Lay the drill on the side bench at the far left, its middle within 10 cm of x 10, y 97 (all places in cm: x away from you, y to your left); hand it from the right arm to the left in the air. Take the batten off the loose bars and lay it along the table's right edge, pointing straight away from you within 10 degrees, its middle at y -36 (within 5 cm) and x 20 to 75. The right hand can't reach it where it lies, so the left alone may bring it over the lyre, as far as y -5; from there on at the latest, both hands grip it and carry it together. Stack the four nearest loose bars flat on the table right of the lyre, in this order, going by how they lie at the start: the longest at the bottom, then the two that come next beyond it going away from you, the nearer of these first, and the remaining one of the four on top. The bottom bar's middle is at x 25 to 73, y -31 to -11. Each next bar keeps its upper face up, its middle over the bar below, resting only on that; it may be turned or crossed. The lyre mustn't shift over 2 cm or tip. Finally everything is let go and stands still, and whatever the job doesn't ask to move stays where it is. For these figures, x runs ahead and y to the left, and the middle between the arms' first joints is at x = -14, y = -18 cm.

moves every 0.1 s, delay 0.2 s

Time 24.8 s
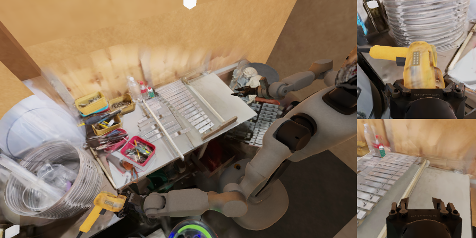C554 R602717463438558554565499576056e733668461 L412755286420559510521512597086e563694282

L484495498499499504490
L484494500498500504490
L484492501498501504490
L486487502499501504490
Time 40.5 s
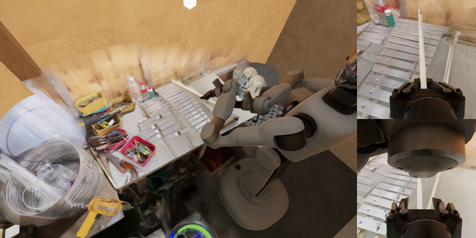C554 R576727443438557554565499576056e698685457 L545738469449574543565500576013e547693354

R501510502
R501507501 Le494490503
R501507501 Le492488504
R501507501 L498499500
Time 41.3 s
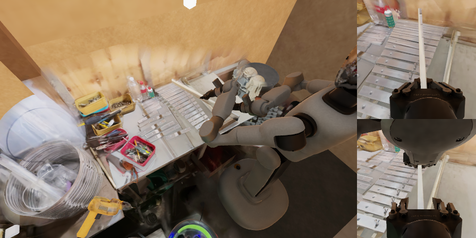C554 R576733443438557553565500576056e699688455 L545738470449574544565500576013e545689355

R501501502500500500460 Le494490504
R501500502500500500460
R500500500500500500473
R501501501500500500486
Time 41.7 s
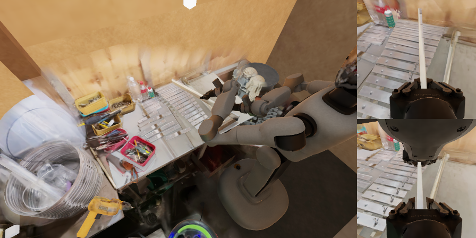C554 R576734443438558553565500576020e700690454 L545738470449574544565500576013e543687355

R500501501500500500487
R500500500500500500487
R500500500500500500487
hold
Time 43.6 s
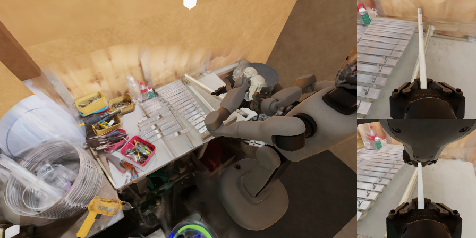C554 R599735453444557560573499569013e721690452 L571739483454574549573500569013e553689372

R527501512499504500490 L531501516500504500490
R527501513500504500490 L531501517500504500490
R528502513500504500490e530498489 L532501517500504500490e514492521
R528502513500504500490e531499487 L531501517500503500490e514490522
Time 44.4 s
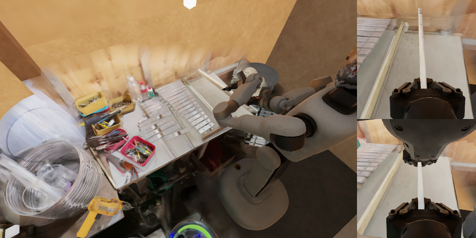C554 R620737463451558566580499560013e743689446 L596741495459574553580501560013e566687387

R522518498499506500490e513511482 L529518504499507500490e509498508
R521520497499507500490e512515480 L530520504499507500490e508497508
R521520498500508500490 L530519505500507500490
R521519498500507500490 L529518505500507500490
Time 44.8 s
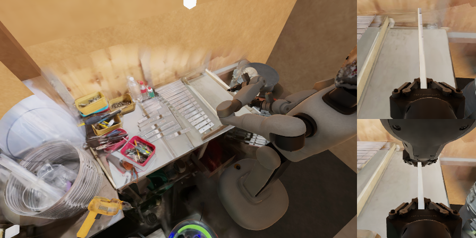C554 R631744463458558570586500551013e749690440 L610748498465574557586501551013e572688390

R519521498499506500490 L526521503500506500490
R516521499499505499490e509511482 L522521503500505500490
R510516499500503499490e507511483 L514515502
R507515499 L509513501
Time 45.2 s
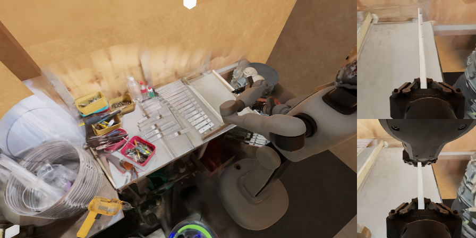C554 R637750463464557574590500544013e751693436 L619754500470574560590500544013e576689392

R505515500500501500490 L507514502500501500490
R505515500 L507515501e504499503
R503510499e504507488 L504509501e502497503
R502507500e504508486 L502506501
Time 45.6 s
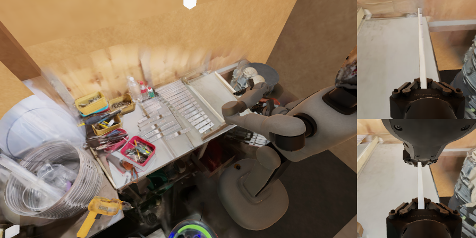C554 R640757463466558574591499542013e753696431 L623761500472574561591500542013e579690392

R501508500 L502507501
R500508500 L502507501
R500507499 L501507501
R500506499 L502505501
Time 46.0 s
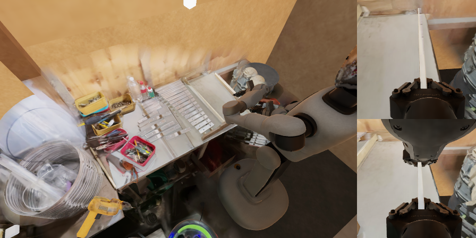C554 R641759464466557575591499542013e754698428 L624763500472574561591501541013e579690393

R500506499e502507490 L501506500
R500507499e502508488 L501506500
R500505498 L501505500
R500503499499501500533 L501502500500500500533
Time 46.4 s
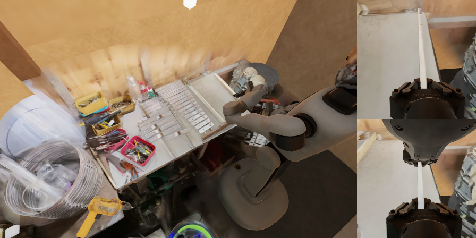C554 R641761464466557575591499542013e755699426 L624765501472574561591501542013e580691393

R499501499500501500533 L501500501500500500533
R499500499500500500528 L501500500500500500528
R500501499500500500510 L501500500500500500510
hold
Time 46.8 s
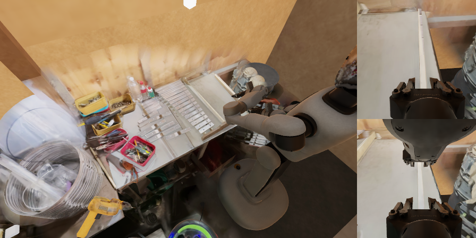C554 R641762464467557575591499541039e755700425 L624766501472574561591501541039e581691393

hold
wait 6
R502489497 L499488500
R504479494 L499475500
R507469492499498501500 L495462498500501499500
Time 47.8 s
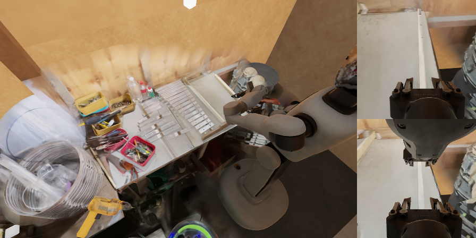C554 R641762463467558575591499541045e755700424 L624766500472574561591501541045e580691393

R512465493e522487492 L490459494499503500500
R521464498500496500500e532476491 L479462488498504501500
R527466500500495501500 L474466484497506500500
R531472506501494500500 L471475482496506501500
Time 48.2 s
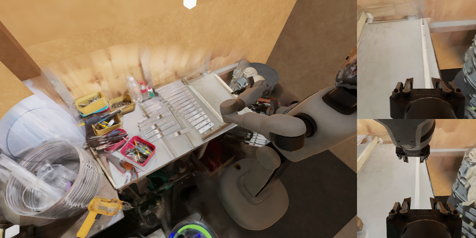C554 R645751461465558574590499543045e761694424 L620753498472575560592502540045e573686392

R530477508501493500500 L472481483496506501500
R523485508500495500500 L483489486497505500500
R524487511500494500500 L479492486497505501500
R526487514500492500500 L478495482496507501500
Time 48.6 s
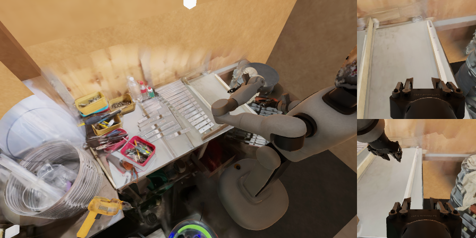C554 R657741462459558571586500551045e776675424 L608744491475578557594506533045e560681387

R521491513501495498500 L482496489497504501500e478478492
R517493514501495499500 L484496488497505501500e479474494
R518492516500492501500 L479496484496507502500
R528492526502491499500 L468498479494507502500
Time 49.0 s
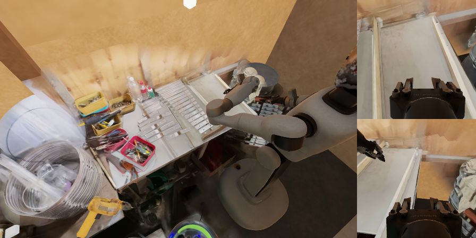C554 R665738466453558566581500558045e783653424 L600743486478581554596509525045e551675381

R528493526502491498500 L473498480494508501500
R527493525502492499500 L471497480495507501500e476469481
R526493523501493499500 L472499479494507502500e478466483
R522495520501494499500 L470498480494508503500
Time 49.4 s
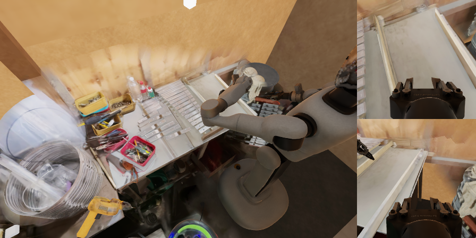C554 R674735474442557558571501570045e786632421 L587742477483585549598512513045e541666373

R518494518502495499500e496477499 L471500479494509502500
R510496511e496486501 L470500480493509502500e485458485
R505500504 L471499480493508502500e489438494
L466497482494508503500
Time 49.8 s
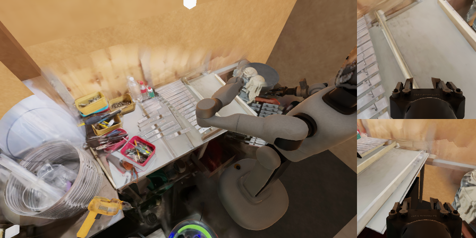C554 R681733479439557555567499575045e785623419 L577743470485589544599516501045e534655367

L464501479493508503500
L466501479493508503500e503445498
L465499480493508503500e507449500
L466499480493508503500
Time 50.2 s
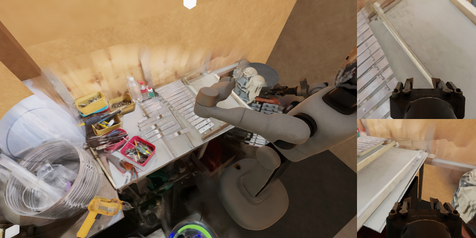C554 R681733480439558555566499575045e785622419 L565743462488592537597518487045e532633365

L465500480493507503500
L468500479493508502500e508470500
L467500480493508503500e508473500
L466499481493507503500
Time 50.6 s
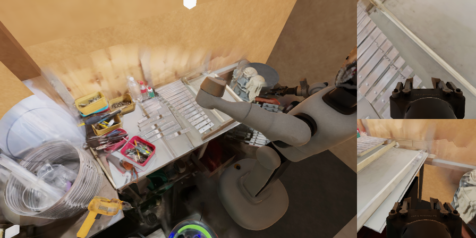C554 R681733480439558555566499575045e785622419 L552743454489595529594519473045e534617364

L468500480493507502500
L468499480494508502500
L467500480493508502500e510481505
L468500480493507502500e513479510
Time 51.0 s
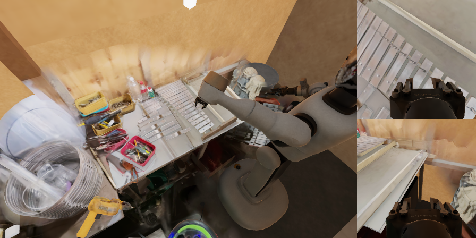C554 R681733480439558555566499575045e785622419 L539743446489597521589519459045e536610363

L466498482494508503500
L467500480493508503500
L468500480493507503500e510489510
L468499481494507502500e511490511
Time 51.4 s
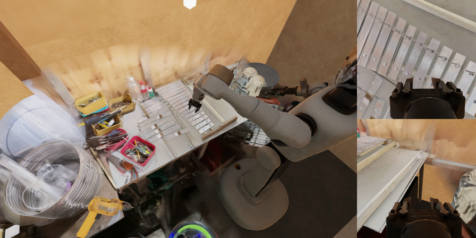C554 R681733480439558555566499575045e785622419 L527743438488598513583517447045e540604365

L466498480493508503500
L466499480493508503500
L469499482493508502500
L468501479493507502500
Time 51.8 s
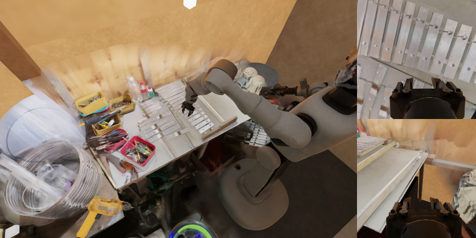C554 R681733480439558555566499575045e785622419 L514743430485599505575515435045e543601369

L468501480493508502500
L469502480494508502500
L469503481494507502500
L470507480494506502500
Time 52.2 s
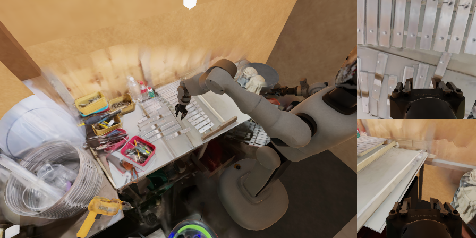C554 R681733480439558555566499575045e785622419 L501743423482598498566510425045e543602370

L470511481495505502500e491516497
L472514481495505501500e489519495
L475515484496504501500
L484509491498502501500
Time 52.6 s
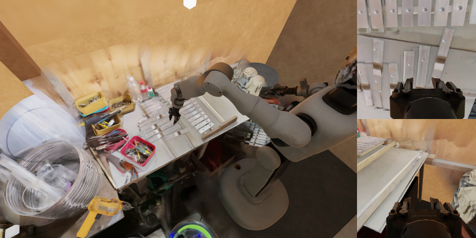C554 R681733480439558555566499575045e785622419 L489746415479597491558505419045e542607371

L487507492498502501500
L486508491498503500500
L487509490498502500500e494512496
L488506491498501501500
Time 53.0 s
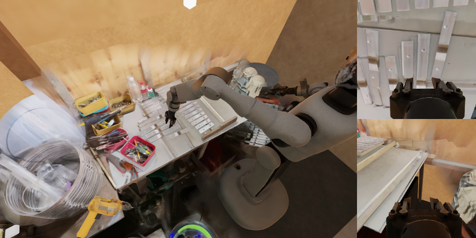C554 R681733480439558555566499575045e785622419 L482750412477597489554503416045e540612371

L494504496
L496503497
L496503496499501500500
L495504495
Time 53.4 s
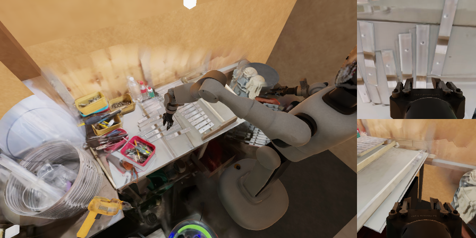C554 R681733480439558555566499575045e785622419 L478753409476596488552502415045e538615371

L495504495
L495503495499501500500
L495503495
L497503496
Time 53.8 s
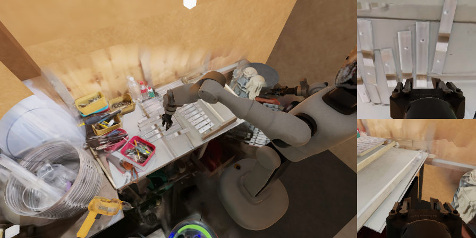C554 R681733480439558555566499575045e785622419 L477754408476596487551501414045e538616371

L498502497
L499501498
hold
hold
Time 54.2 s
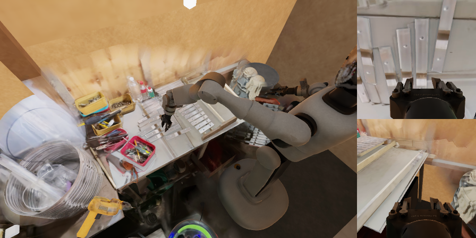C554 R681733480439558555566499575045e785622419 L475754407476596487550501414045e538617371

hold
L497506496
L494510494
L492516494
L492519496
L495521498
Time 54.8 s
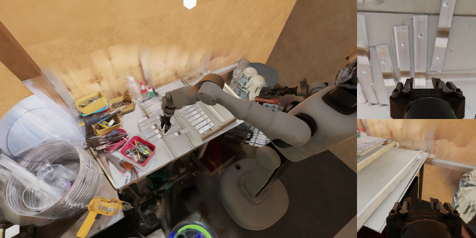C554 R681733480439558555566499575045e785622419 L474757405476596486550500414045e537620371

L496520499
L498516501
L499513502
L500508504
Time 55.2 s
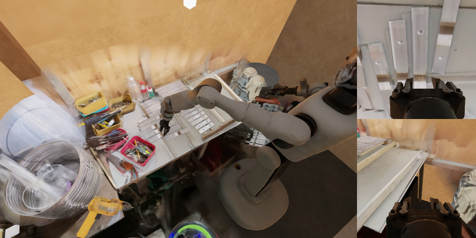C554 R681733480439558555566499575045e785622419 L472766403476596486551500414045e536626372

L501506503
L500502503500500500460e498505497
L501502502500500500460e498504497
L502503501500500499465
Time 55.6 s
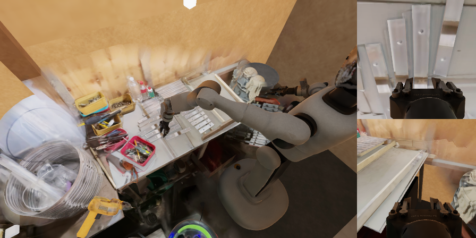C554 R681733480439558555566499575045e785622419 L471768404476596486550500414040e536629373

L503503500500500499468
L503502500500500499468
L503502500500500500468
L503496500
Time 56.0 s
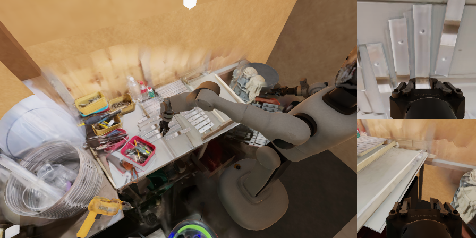C554 R681733480439558555566499575045e785622419 L471768404476596486550500414033e536630372

L503489500
L501476500
L497467501
L498467501
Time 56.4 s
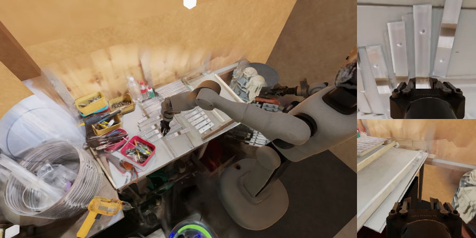C554 R681733480439558555566499575045e785622419 L473766404476596486550500414033e536627371

L499471500
L499483499e497490490
L498493500e497498493
hold
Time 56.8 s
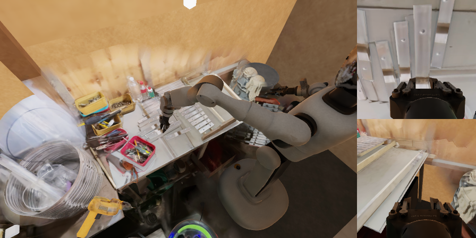C554 R681733480439558555566499575045e785622419 L472755404476596486550500413033e536619369

L499498501
L499497501
L499497501
L499498501
L499498501
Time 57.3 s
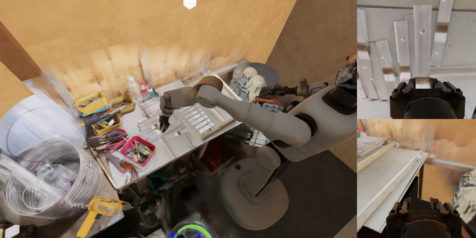C554 R681733480439558555566499575045e785622419 L472754404476596486550500414033e535619367

hold
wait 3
L502489502
L505479504
L511472509500501500490
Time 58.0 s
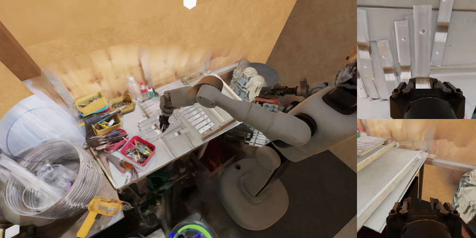C554 R681733480439558555566499575045e785622419 L472753404476596486550500414033e535617367

L517473510500502499490
L523480514500504499490
L526487516500505500490
L531494517499507500490e504490499
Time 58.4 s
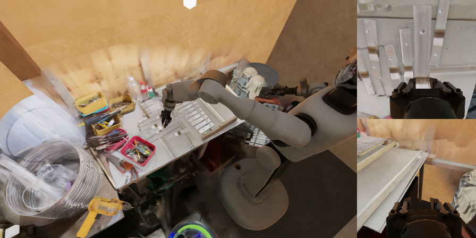C554 R681733480439558555566499575045e785622419 L477742408476596487549500413033e537610365

L532496519500509499490e503492498
L535500519500509498490
L532501519500510500490
L533502520500511500490
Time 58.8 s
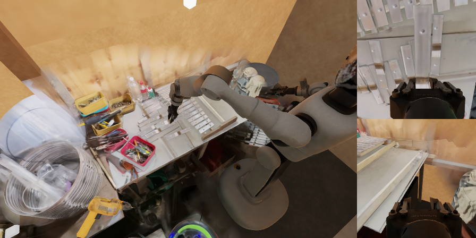C554 R681733480439558555566499575045e785622419 L488739415474596489540500408033e539605366

L533502519500510499490
L532502519500510499490e503498504
L531501519500510500490e502499503
L533502519500510499490
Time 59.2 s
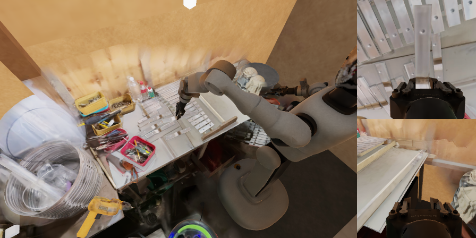C554 R681733480439558555566499575045e785622419 L501739423473596492526500403033e543602369

L534503518500510499490
L533502519500510499490
L532502518500510500490
L532502520500511500490
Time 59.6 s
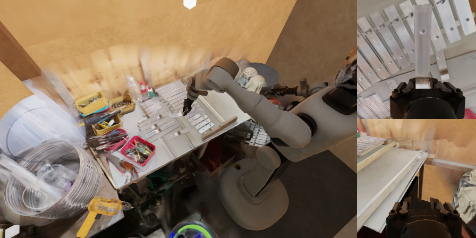C554 R681733480439558555566499575045e785622419 L513739431472596496512500401033e545601372

L533502518500510499490e505502508
L533502519500510499490e503504508
L532503518500510499490
L532503518500510500490
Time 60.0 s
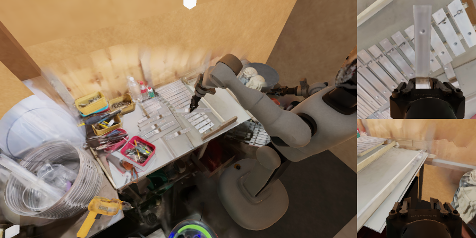C554 R681733480439558555566499575045e785622419 L526739439472596501498500400033e549601377

L532502518500510500490
L533502519500510499490
L532502519500510499490e505506510
L531502519500510500490e503509509
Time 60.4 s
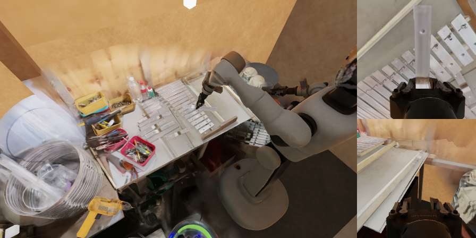C554 R681733480439558555566499575045e785622419 L538739447472596505484500401033e552601382

L532502518500510499490
L533502519500510499490
L532502519500510500490
L532502520500510500490e504512511
